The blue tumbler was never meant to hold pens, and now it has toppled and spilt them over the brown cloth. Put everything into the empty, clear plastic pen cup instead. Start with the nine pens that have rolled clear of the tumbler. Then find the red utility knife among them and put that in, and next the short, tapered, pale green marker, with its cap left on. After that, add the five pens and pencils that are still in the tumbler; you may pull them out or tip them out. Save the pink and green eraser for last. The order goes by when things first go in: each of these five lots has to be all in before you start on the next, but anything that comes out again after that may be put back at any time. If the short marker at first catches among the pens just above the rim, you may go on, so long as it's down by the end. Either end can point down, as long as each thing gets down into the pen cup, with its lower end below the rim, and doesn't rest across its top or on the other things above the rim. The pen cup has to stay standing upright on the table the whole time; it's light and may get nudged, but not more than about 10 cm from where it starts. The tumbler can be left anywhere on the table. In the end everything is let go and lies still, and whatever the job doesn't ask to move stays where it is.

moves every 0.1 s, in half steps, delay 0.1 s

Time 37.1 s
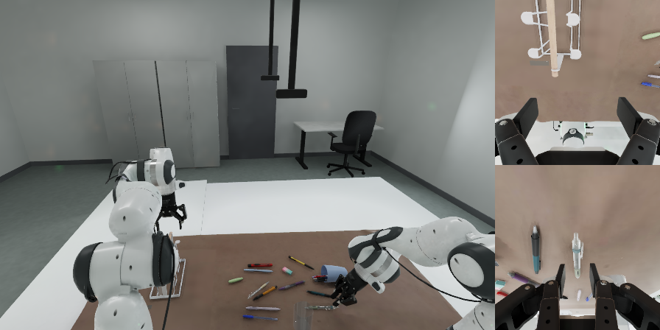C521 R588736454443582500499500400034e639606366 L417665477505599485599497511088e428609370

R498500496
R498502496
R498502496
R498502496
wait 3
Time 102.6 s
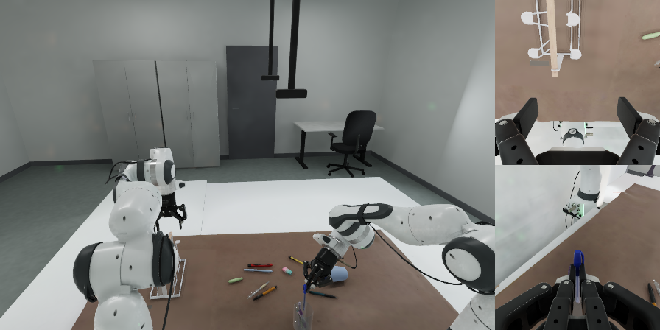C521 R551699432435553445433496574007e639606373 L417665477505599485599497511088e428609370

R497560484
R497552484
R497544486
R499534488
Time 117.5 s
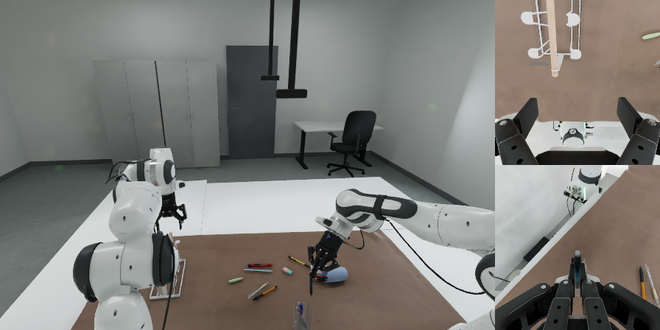C521 R556682433446570454435499576008e646606360 L417665477505599485599497511088e428609370

R488478495499498510492
R486474495499500510492
R488474495499500510492
R488474495499500510492
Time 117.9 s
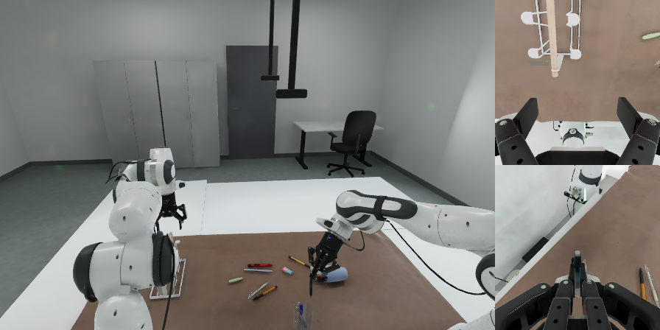C521 R556682432445570454435498576008e647606359 L417665477505599485599497511088e428609370

R492480497500500506492
R494486498
R496492498
hold
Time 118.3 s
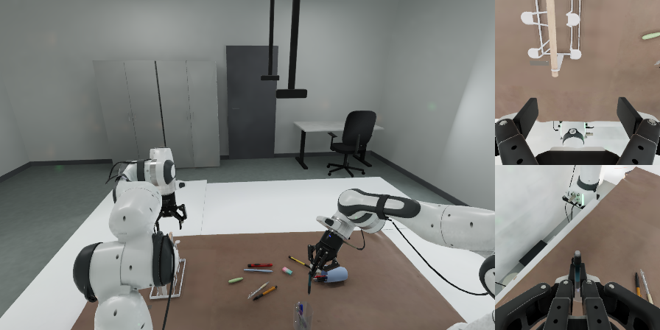C521 R555679432442568454435495576008e648606359 L417665477505599485599497511088e428609370

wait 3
R500522502
R498542504500500496492
R498570504
R498594506
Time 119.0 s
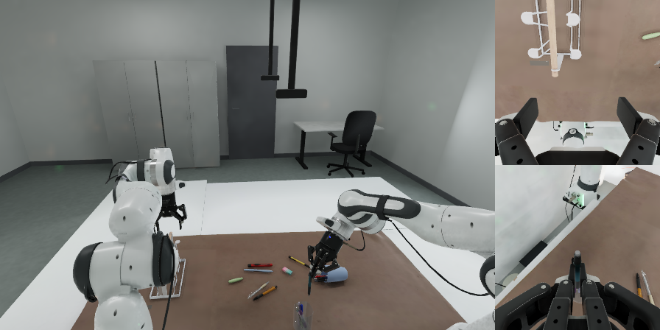C521 R555681431442568454435496576008e648606359 L417665477505599485599497511088e428609370

R495594508
R494600504
R492602501
R492592501
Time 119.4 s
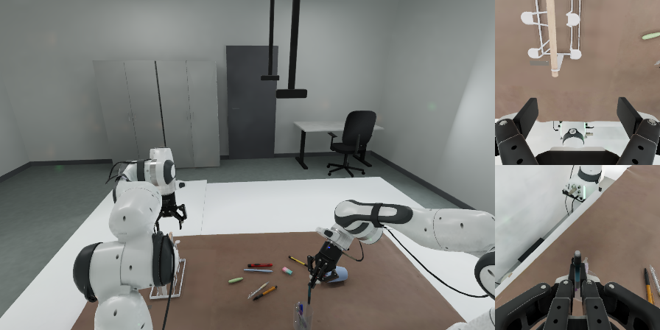C521 R555693431443568455435496576008e646606361 L417665477505599485599497511088e428609370

R492586499
R492576499
R492568499
R492560499
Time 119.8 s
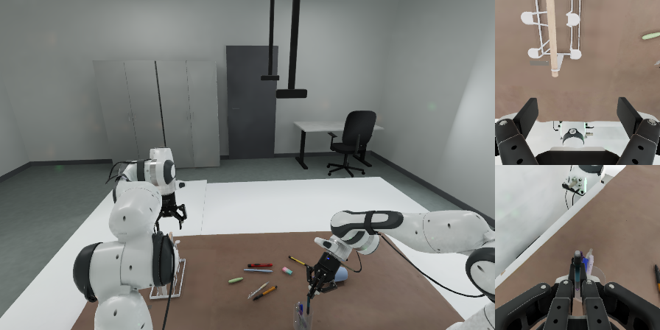C521 R555704430443568454435497576008e644606364 L417665477505599485599497511088e428609370

R492552501
R492542501
R494538504
R494534506
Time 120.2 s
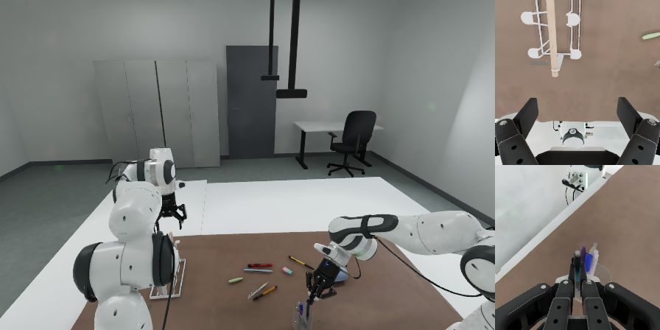C521 R555710429443568454435497576008e643606366 L417665477505599485599497511088e428609370

R494534506
R494536506
R494538506
R494532506
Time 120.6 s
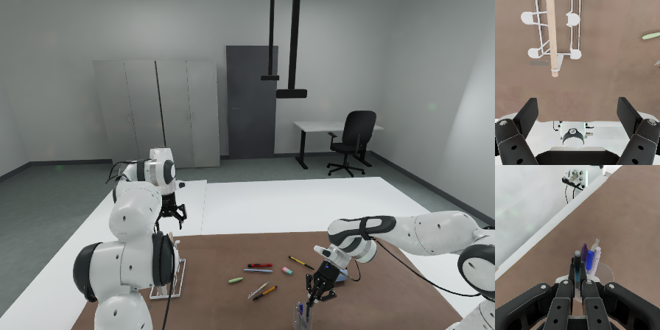C521 R555712428443568454435497576008e642606367 L417665477505599485599497511088e428609370

R494526506502498500514
R491520507502498500512
R491516507502498500512
R493516508
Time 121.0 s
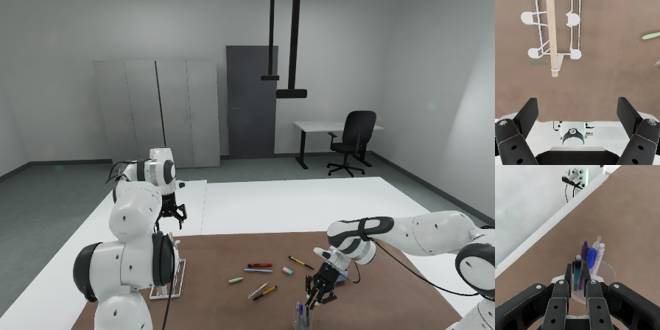C521 R555714428442568454435496576019e641606368 L417665477505599485599497511088e428609370

R493516508
R494514506
R496510506
R498504506
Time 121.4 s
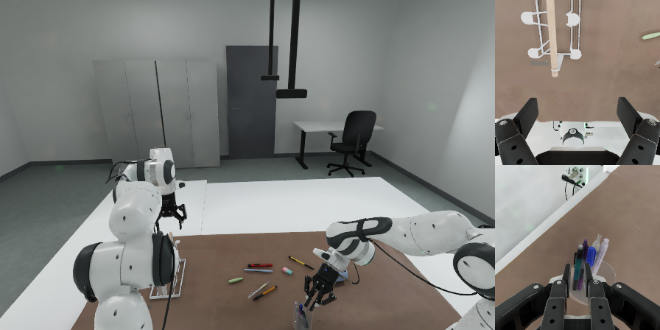C521 R554716428443568455435496576020e640606369 L417665477505599485599497511088e428609370

R500498506
R500494506
R500494506
R500496504
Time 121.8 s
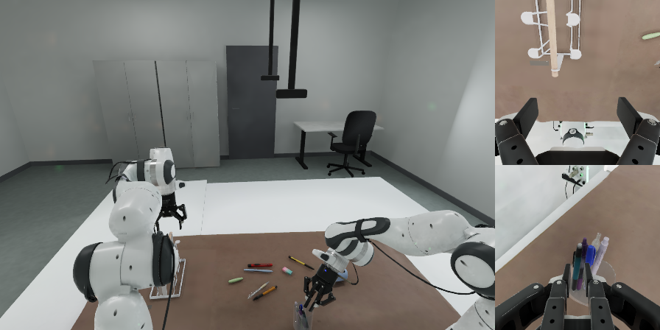C521 R554716429443569455435496576020e640606370 L417665477505599485599497511088e428609370

hold
hold
hold
hold
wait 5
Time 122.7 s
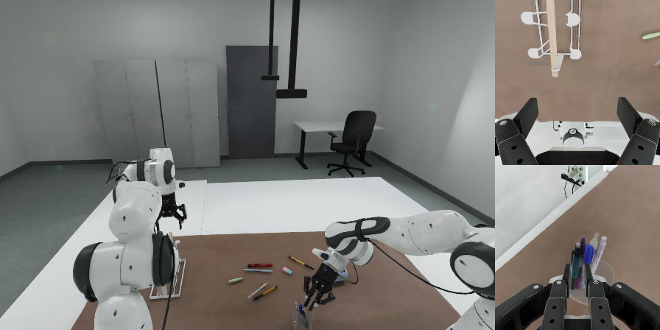C521 R554716429443568455435496576020e639606370 L417665477505599485599497511088e428609370

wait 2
R510478507
R517458513
R522442526499508488500
R530434534496516474500
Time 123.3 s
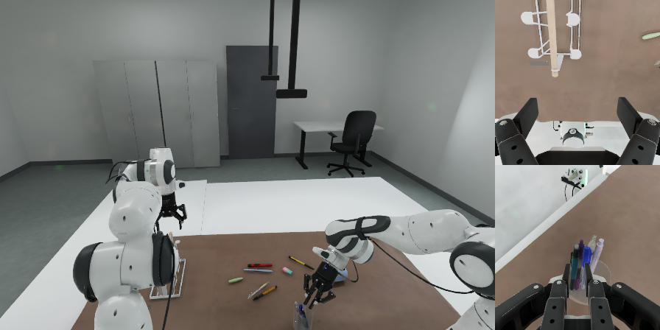C521 R554713431442567454435496576020e640606370 L417665477505599485599497511088e428609370

R531440544495524462500
R529446550495528458500
R524458564497530456500
R521470576497532456500
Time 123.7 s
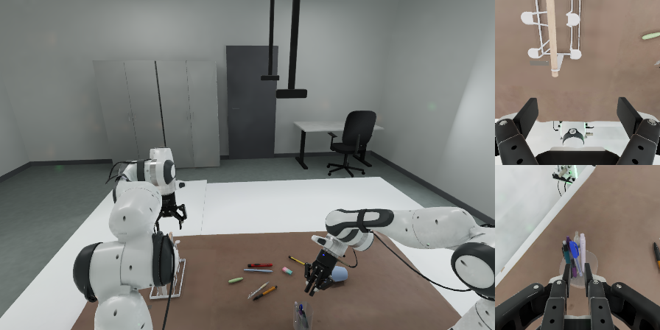C521 R556706438448574458445509583020e640606369 L417665477505599485599497511088e428609370

R518482587497532456500
R515492597497532458500
R512502585496524466500
R508510589496522468508
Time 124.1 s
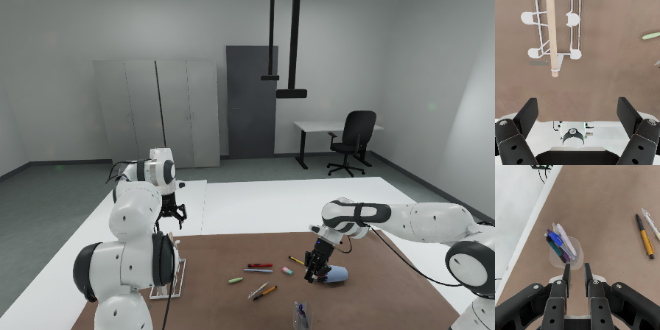C521 R558701450455582464462519591020e637606371 L417665477505599485599497511088e428609370

R508514593498522468508
R508512591498522468508
R507512595500524468505
R507514599500524468500
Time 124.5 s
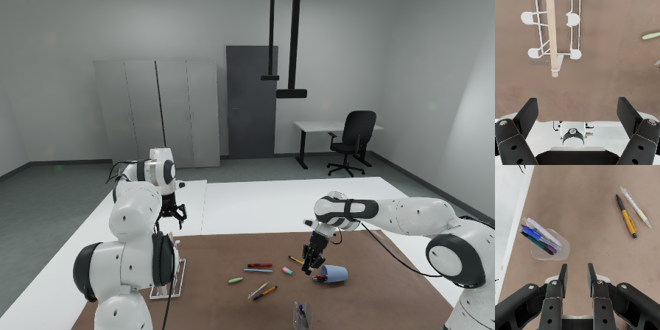C521 R558703462462586467476525594028e632608380 L417665477505599485599497511088e428609370

R507514601502524470500
R505518603502524470505
R505520605502526470500
R505522607504526468500
